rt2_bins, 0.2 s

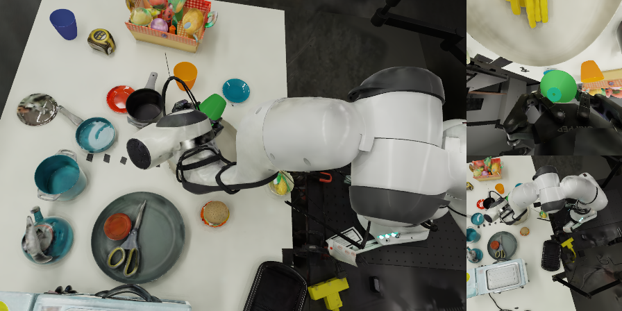R 525 -241 129, -41 -69 -60, 86 -52 1, 75. Camera 548 233 963, -11 -38 -92, -99 -6 15

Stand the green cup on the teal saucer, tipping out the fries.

0 119 109 128 167 103 113 153
